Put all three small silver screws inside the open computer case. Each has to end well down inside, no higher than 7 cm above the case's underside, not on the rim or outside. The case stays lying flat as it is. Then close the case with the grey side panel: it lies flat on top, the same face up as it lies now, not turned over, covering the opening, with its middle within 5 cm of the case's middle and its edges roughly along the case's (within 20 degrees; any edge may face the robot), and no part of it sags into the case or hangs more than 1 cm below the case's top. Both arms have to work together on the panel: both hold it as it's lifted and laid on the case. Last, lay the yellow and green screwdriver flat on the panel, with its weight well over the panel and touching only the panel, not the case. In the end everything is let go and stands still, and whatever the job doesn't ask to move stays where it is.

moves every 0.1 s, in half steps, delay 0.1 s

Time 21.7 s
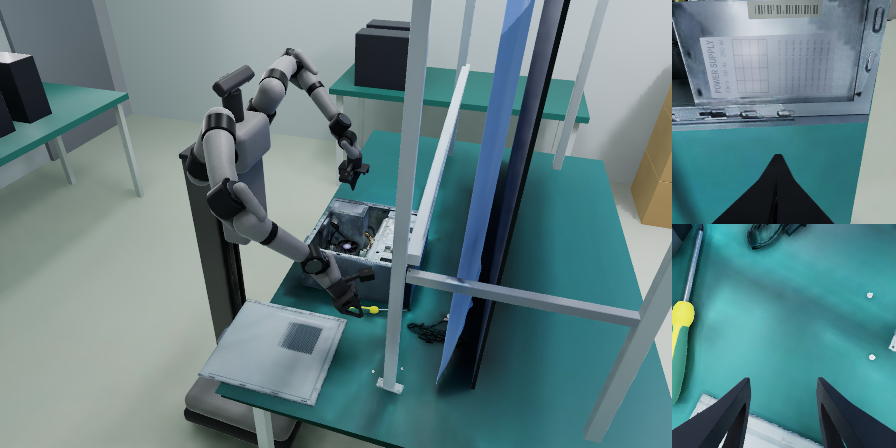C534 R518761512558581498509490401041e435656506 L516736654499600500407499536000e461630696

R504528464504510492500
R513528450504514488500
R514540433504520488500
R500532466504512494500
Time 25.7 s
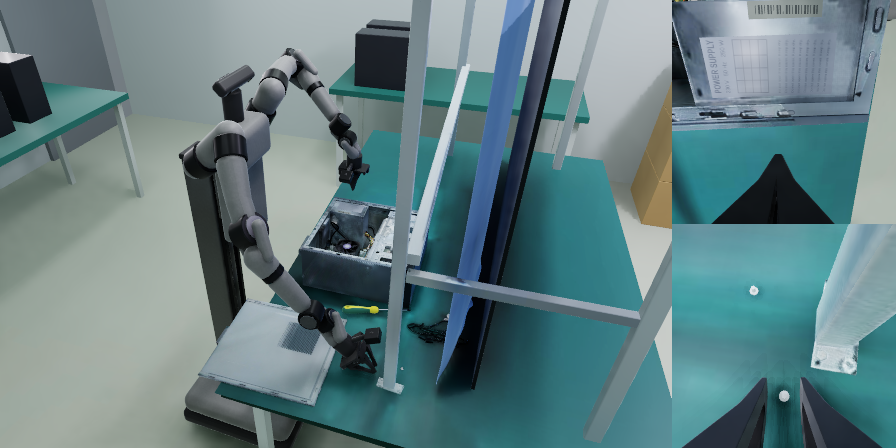C534 R528784484571569487482499402021e444684514 L516736654499600500407499536000e461630696

R494512500
R494510500
R497508503
R499508503
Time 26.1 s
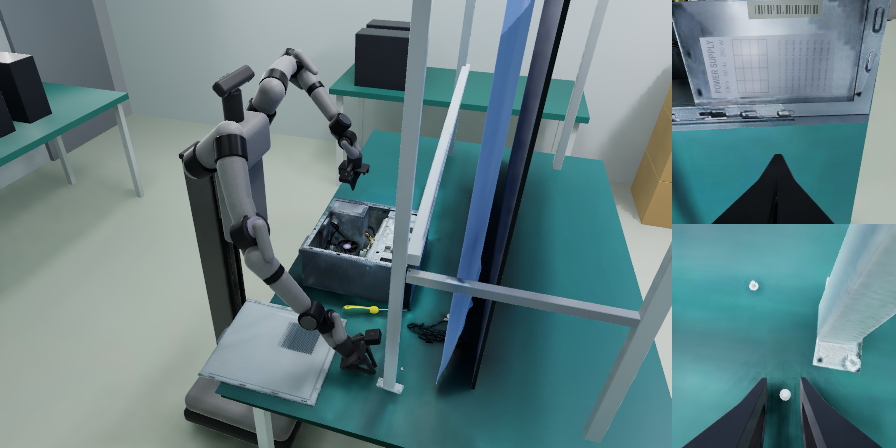C534 R528785484570570487482499402021e444685514 L516736654499600500407499536000e461630696

R498510501
R496510501
R496510501
R500500500500500500500
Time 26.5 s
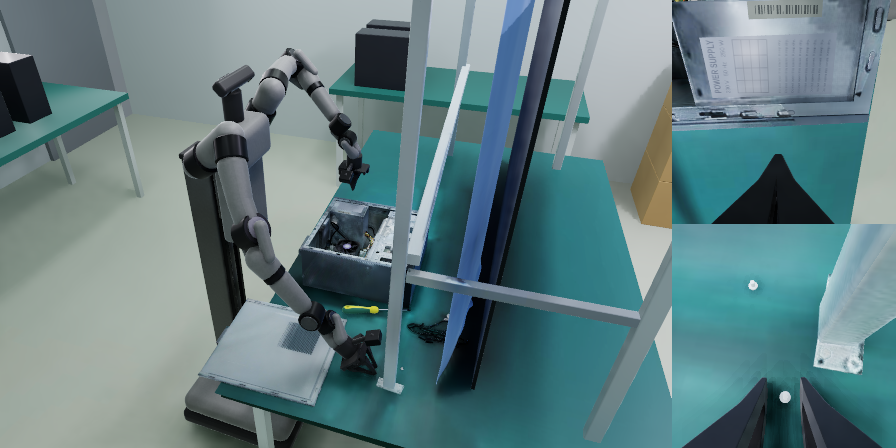C534 R528786484570570486482499402020e445685515 L516736654499600500407499536000e461630696

R500500500
hold
hold
R497500499500500500480
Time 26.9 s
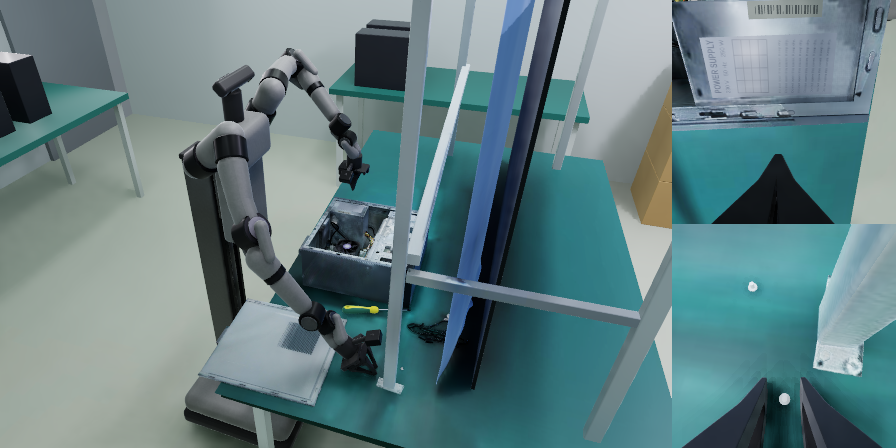C534 R528786484571570486482499402014e445685515 L516736654499600500407499536000e461630696

R497500499500500500480
R500500500500500500493
hold
hold
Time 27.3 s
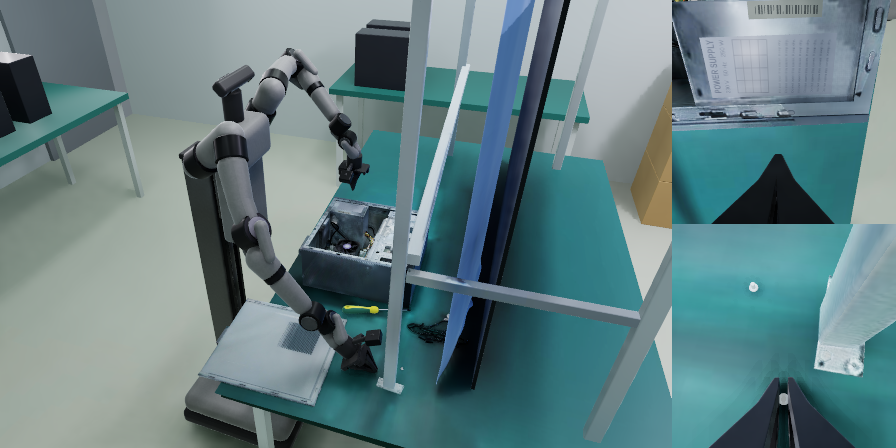C534 R528786484571570487482500402005e444685514 L516736654499600500407499536000e461630696

hold
R499492498
R500484500
R495468498
R490452491
R491466486
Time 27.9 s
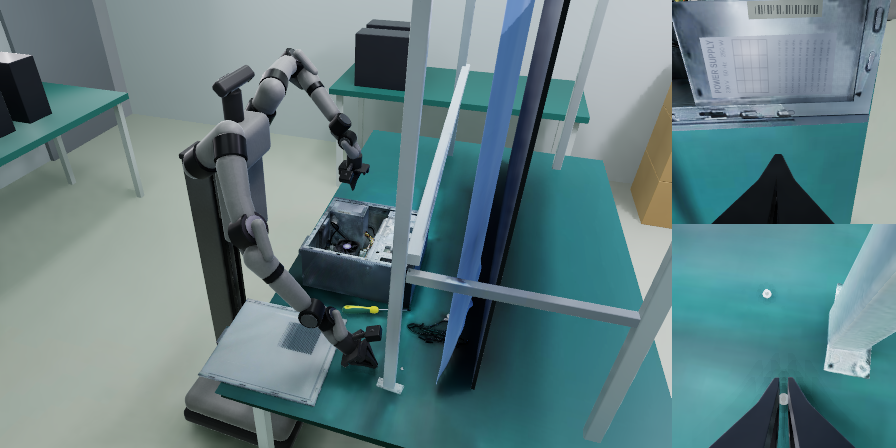C534 R528781487571569489483501401005e443682513 L516736654499600500407499536000e461630696

R494486485
R494500489
R494504496
R494504496
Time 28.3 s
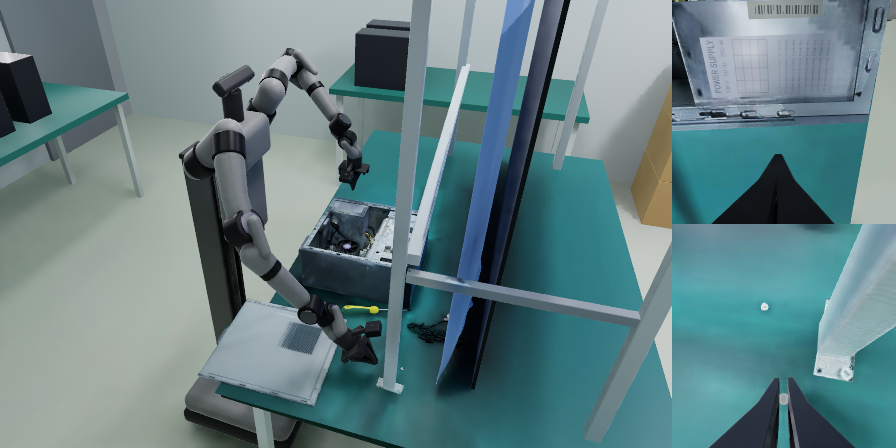C534 R528778485572568488483500401005e441679511 L516736654499600500407499536000e461630696

R494504496
R497504497
hold
hold
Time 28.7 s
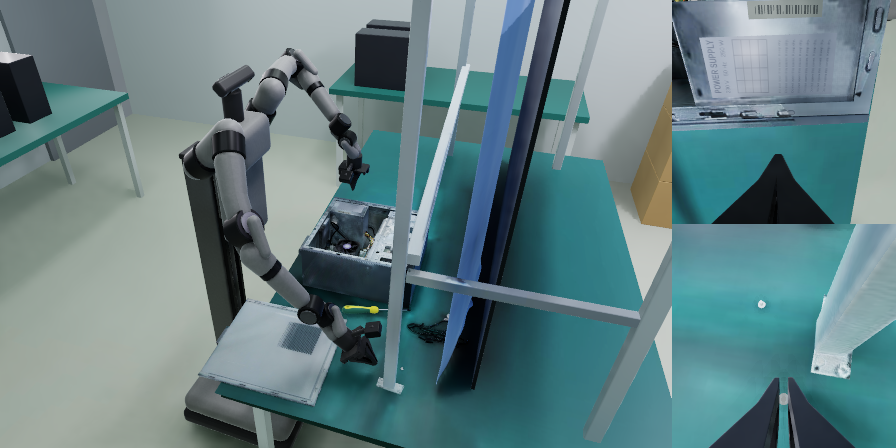C534 R528779484571569487482499402005e441679511 L516736654499600500407499536000e461630696

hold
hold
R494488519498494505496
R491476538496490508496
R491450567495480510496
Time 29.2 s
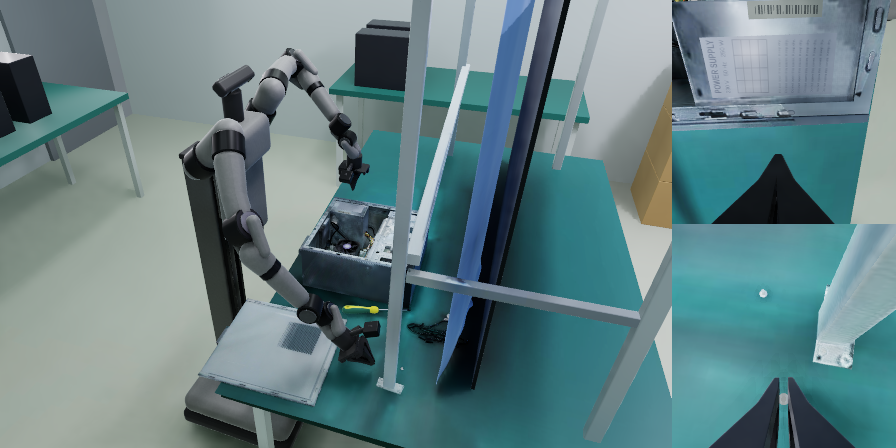C534 R525779489568572489486498401005e440676509 L516736654499600500407499536000e461630696

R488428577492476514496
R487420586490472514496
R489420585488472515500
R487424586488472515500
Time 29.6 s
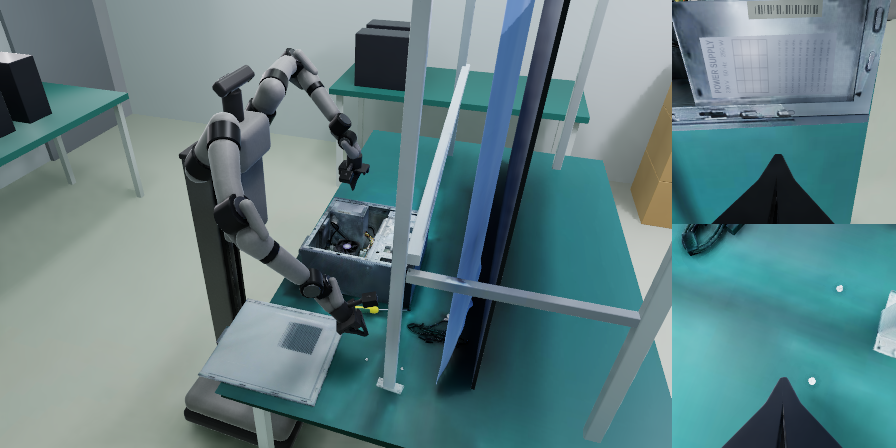C534 R521766508560580497505493400000e438664507 L516736654499600500407499536000e461630696

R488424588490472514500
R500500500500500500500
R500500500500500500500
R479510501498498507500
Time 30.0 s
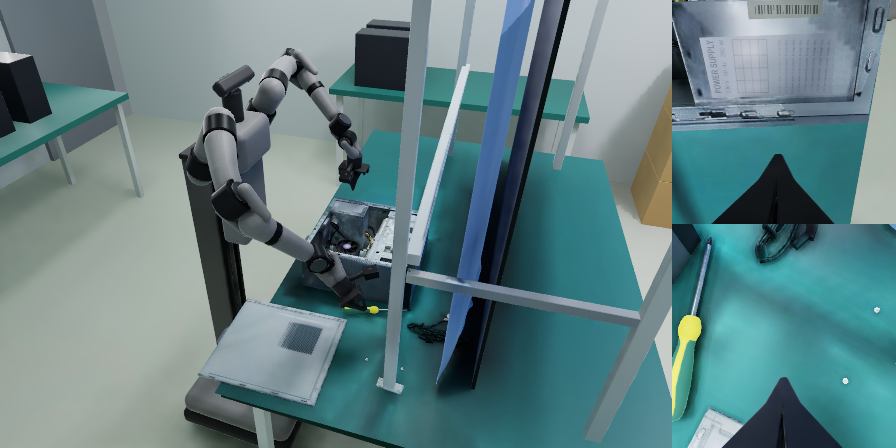C534 R517762514554584498513489401000e438656507 L516736654499600500407499536000e461630696

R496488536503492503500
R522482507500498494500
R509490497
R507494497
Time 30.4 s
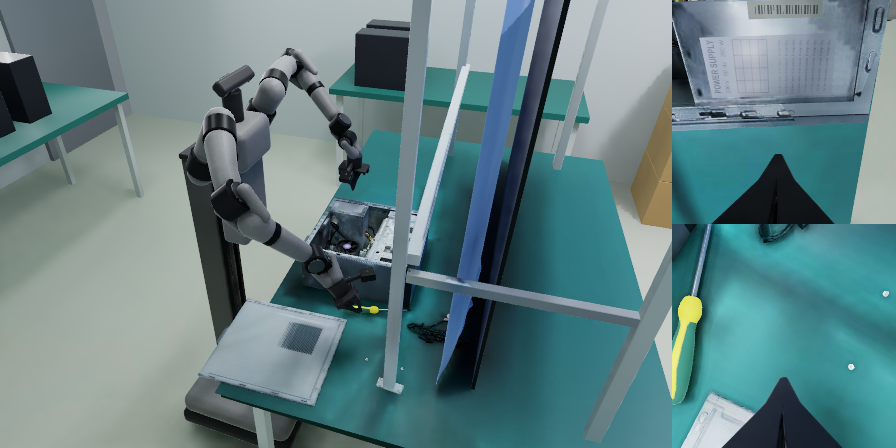C534 R518761518554584500516490402000e438656507 L516736654499600500407499536000e461630696

R506494500
R503498486502506499522
R501504474504512500522
R496516450509522501540
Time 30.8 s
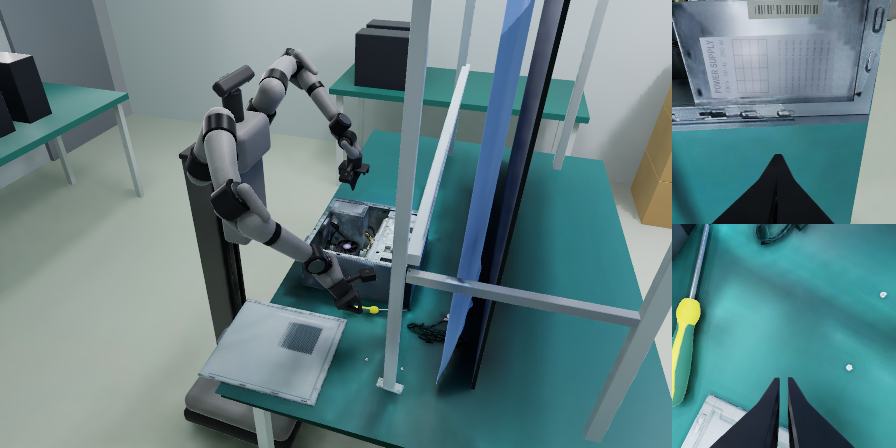C534 R519760515555584499512491401020e437657507 L516736654499600500407499536000e461630696

R490528438512528504540
R486544439512524504516
R491550446510518503500
R492546462510512503494
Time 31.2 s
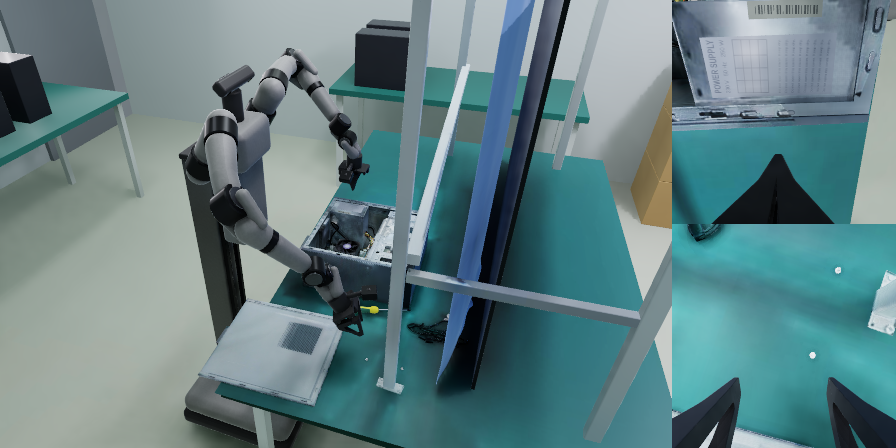C534 R517766500553585493494495400048e437661506 L516736654499600500407499536000e461630696

R504544482509506501500
R515542494506504500500
R512532504
R510528509
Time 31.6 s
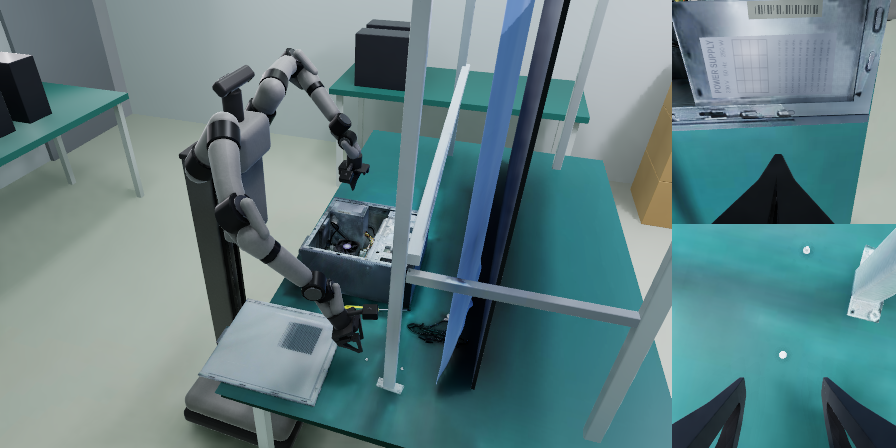C534 R518774496551585492489498401048e439666507 L516736654499600500407499536000e461630696

R514526503
R516524503
R510522509
R508518510
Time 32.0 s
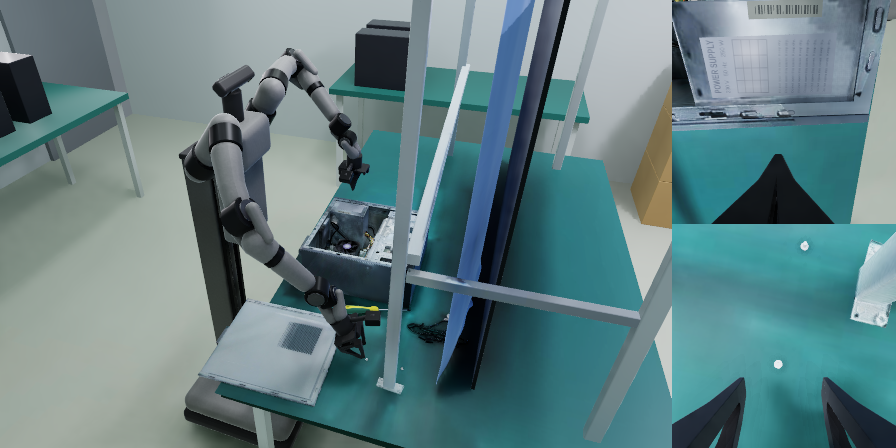C534 R520778495551585493489498401048e442670509 L516736654499600500407499536000e461630696

R509514507
R507514508
R508512510
R508512510
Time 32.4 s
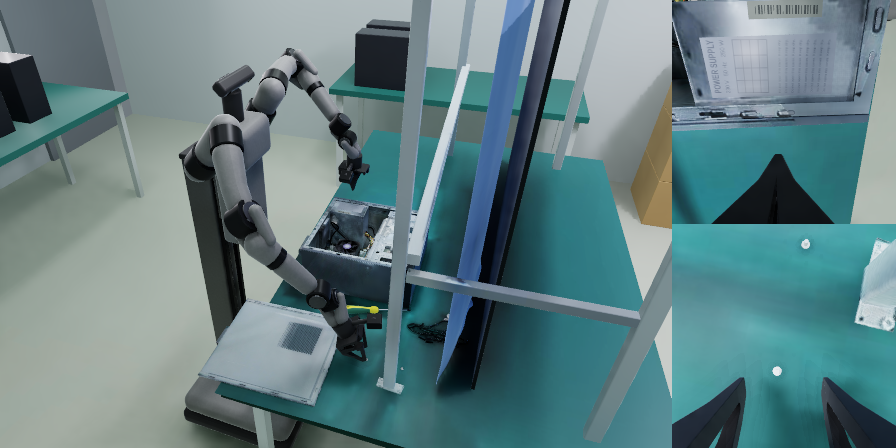C534 R521780494551585493489498401048e443672510 L516736654499600500407499536000e461630696

R509512507e515506512
R507510508e512502510
R504506511
R507500512
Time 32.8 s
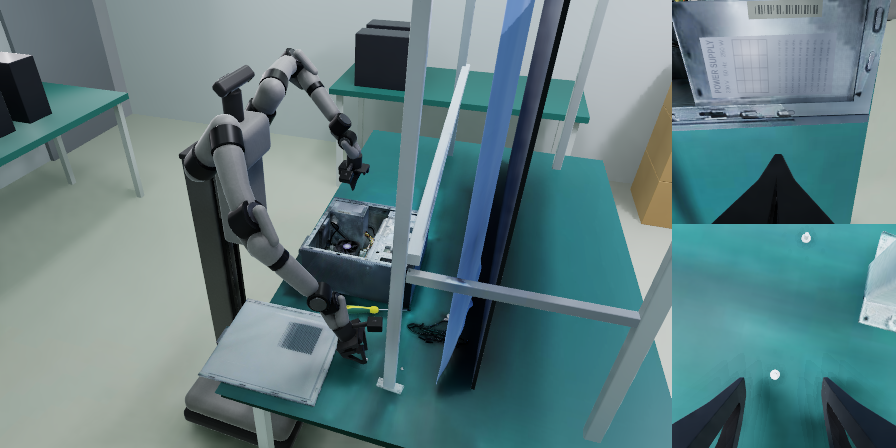C534 R521782494551586493490498401048e445673512 L516736654499600500407499536000e461630696

R505498509
R505498507
R505498507
R502500506
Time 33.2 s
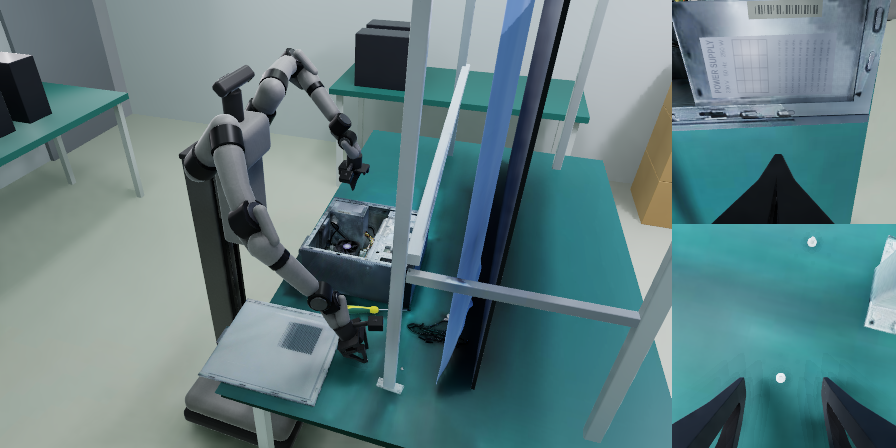C534 R522782495552585494490499401048e445673512 L516736654499600500407499536000e461630696

hold
hold
hold
R503502501500500500474
R503504501500500500474
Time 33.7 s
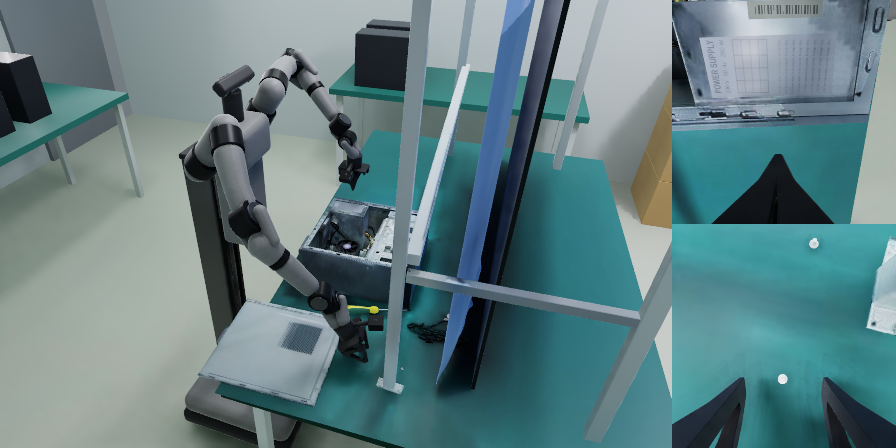C534 R522782495552585494490499400036e445673512 L516736654499600500407499536000e461630696

R503508501500498500486
R501510497
R499510498
R498508501
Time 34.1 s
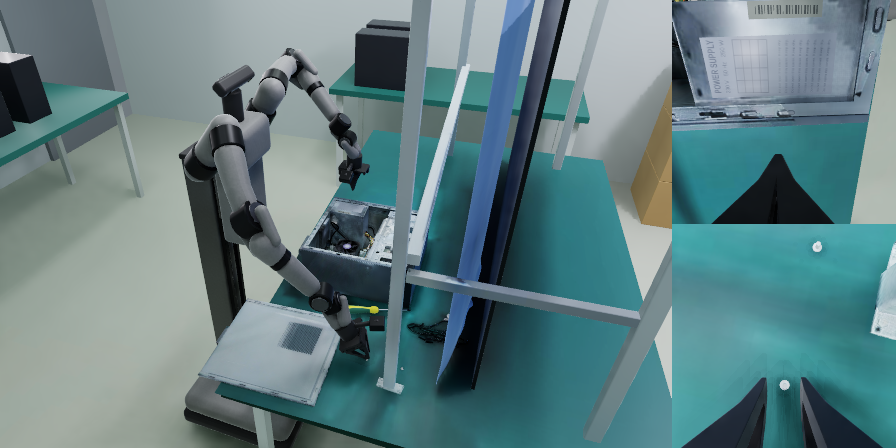C534 R523783495552585495491499400021e446674513 L516736654499600500407499536000e461630696

R500508500
R499508498
R497508499
R498508501
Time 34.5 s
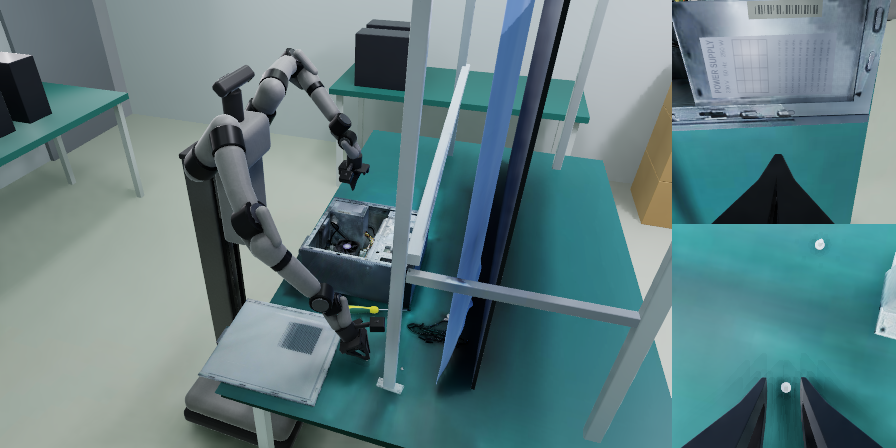C534 R523784496552585495491499400021e446675513 L516736654499600500407499536000e461630696

R499508498
R497508499
R497508499
R497508499
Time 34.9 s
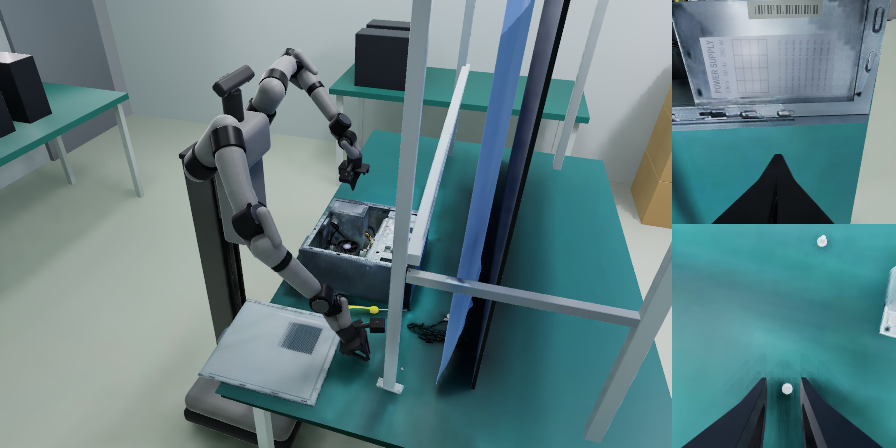C534 R523785496552585495491499400021e447676514 L516736654499600500407499536000e461630696

R499508498
R499508498
R497508499
R497508499
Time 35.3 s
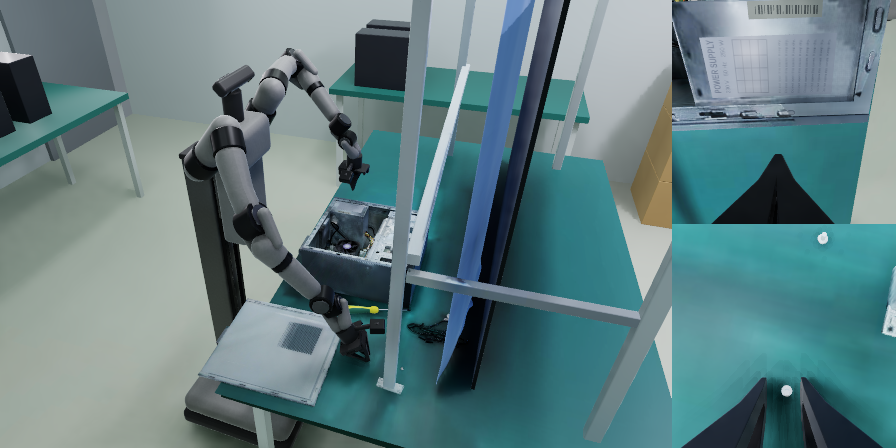C534 R523786496552585495491499400021e447677514 L516736654499600500407499536000e461630696

R497508499
R497504499500500500480
R497504499500500500480
R497504499500500500493
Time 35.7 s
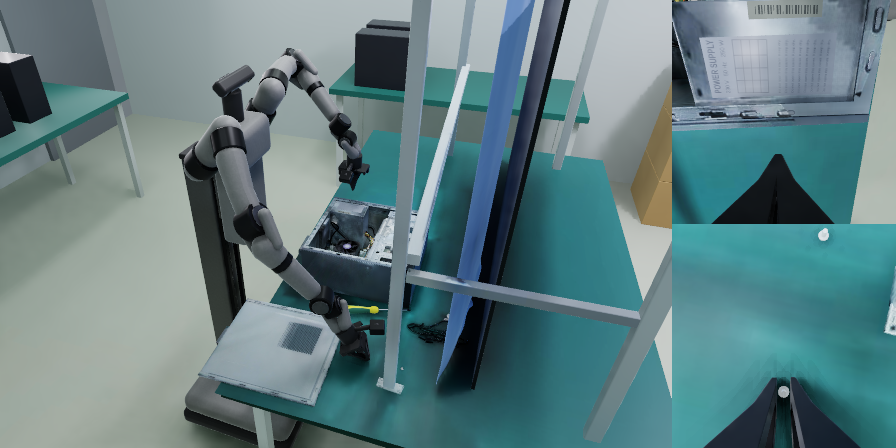C534 R523786496552585495491500400005e447677514 L516736654499600500407499536000e461630696

R497504499
R497502499
R500500500
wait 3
R496484517499494503496
R493470533498488505496
R489442555495480508496
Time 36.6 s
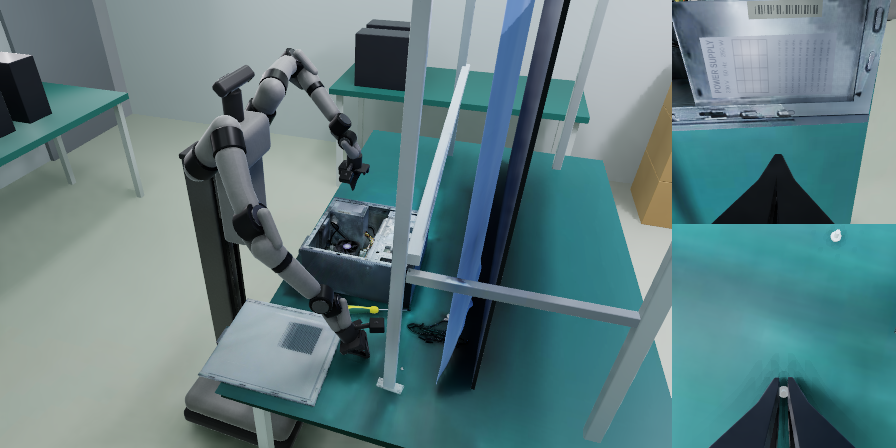C534 R523784501552586499496501400005e446673513 L516736654499600500407499536000e461630696

R483420558490478512496
R483410564490474512496
R488408564489474511496
R483410564490474512496
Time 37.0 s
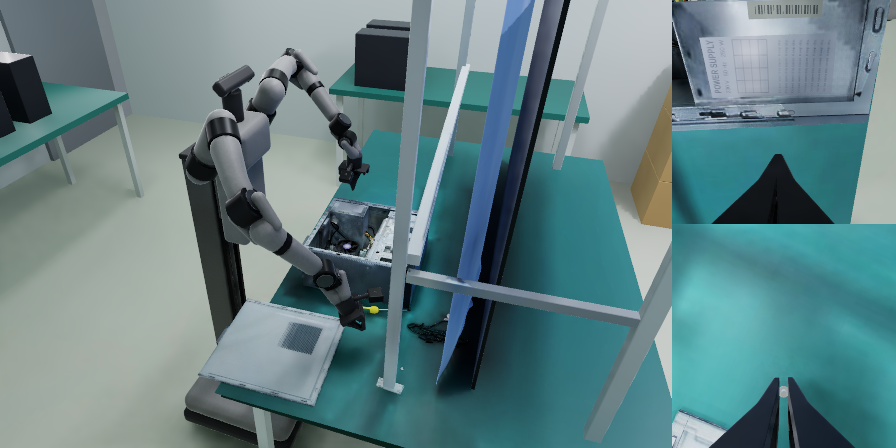C534 R520769517544590504516496401005e444660511 L516736654499600500407499536000e461630696

R480412567490474512496
R483414570489474511496
R481418575490472512496
R482436566492476512496
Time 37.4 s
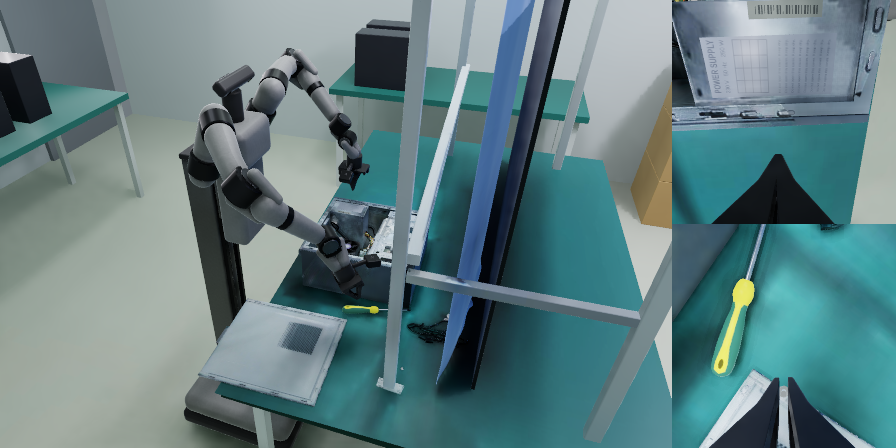C534 R515751534534594507537494407005e444647512 L516736654499600500407499536000e461630696

R486452561493480509496
R485462557492480507496
R486478537494486507496
R489480540494486507496
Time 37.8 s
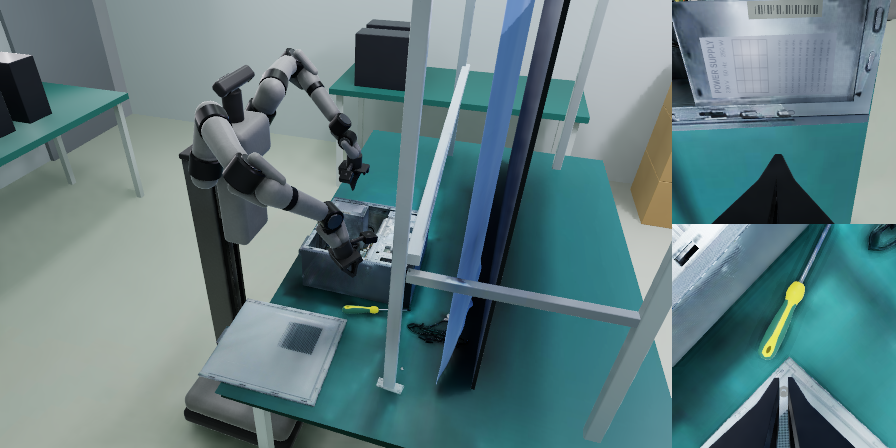C534 R513745545529595509548494412005e446641515 L516736654499600500407499536000e461630696

R485480551491482510496
R483474568491474510496
R482478573493474509496e532472539
R483484568493476511496e535474542
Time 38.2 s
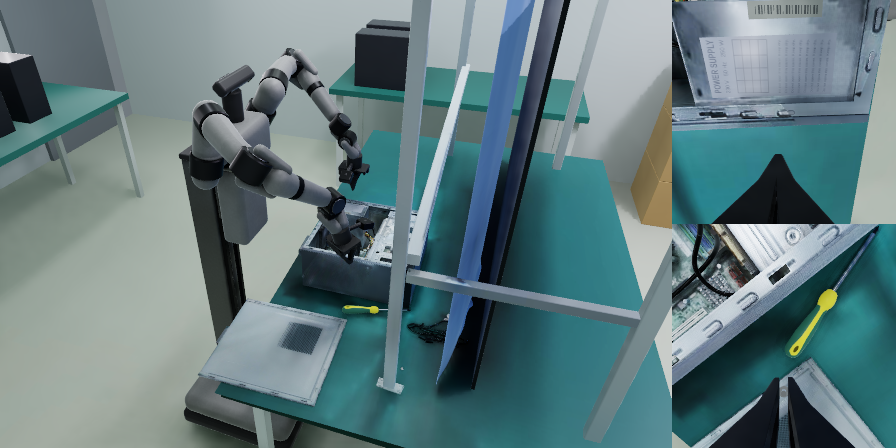C534 R510742556522597508560493420005e450638519 L516736654499600500407499536000e461630696

R482486571493476511496
R490492547495484508496
R488492547495484508496
R483494558495480510496
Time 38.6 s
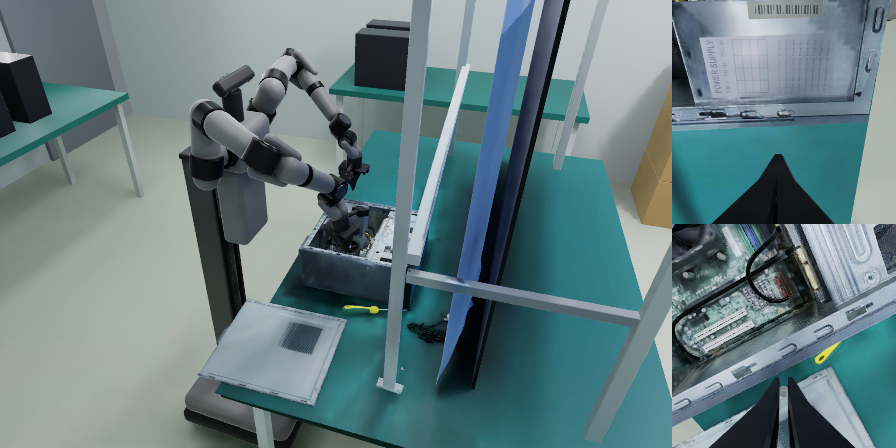C534 R507740569513599506572495431005e457635527 L516736654499600500407499536000e461630696

R483490575495476510496
R487492552496484508496e525482544
R486500548495482508496e527484550
R488508554491476510496
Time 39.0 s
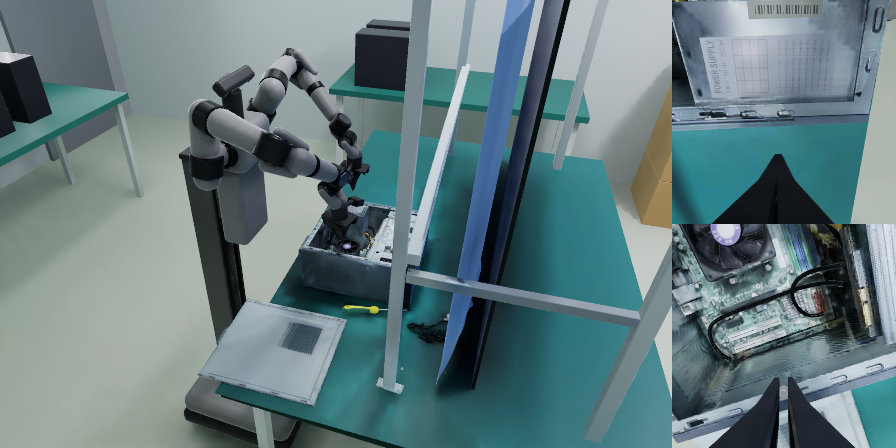C534 R505739579508600506579497439005e462635534 L516736654499600500407499536000e461630696

R486508559493474511496
R485532546496484508496
R493556526497494503496
R491570516
